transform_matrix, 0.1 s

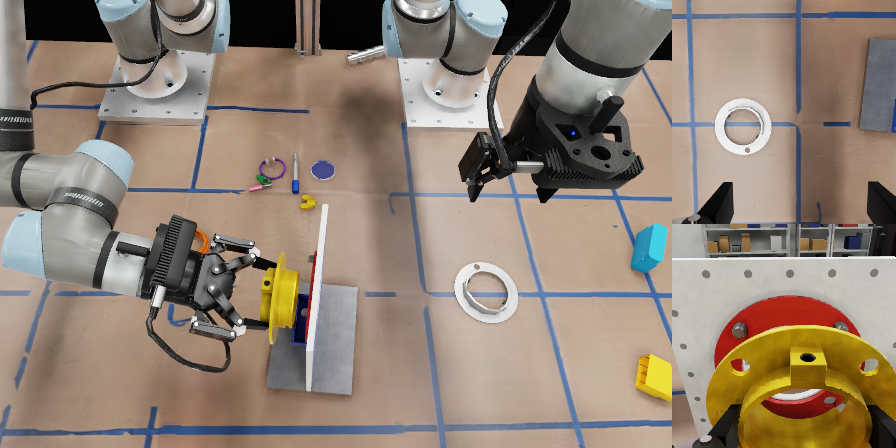R 636 -39 218, 10 93 -35, 99 -10 -1, 83. L 549 264 354, 7 0 -100, 0 -100 0, 88. Camera 850 11 814, -49 6 -87, 2 100 6
right matrix: 0.043 0.994 0.096 0.636 0.349 -0.105 0.931 -0.039 0.936 -0.007 -0.351 0.218; gripper: 0.083
left matrix: 0.998 0.001 0.068 0.549 0.001 -1.000 0.001 0.264 0.068 -0.001 -0.998 0.354; gripper: 0.088

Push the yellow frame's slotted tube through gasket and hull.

right matrix: 0.038 0.995 0.091 0.634 0.344 -0.098 0.934 -0.037 0.938 -0.004 -0.346 0.216; gripper: 0.042
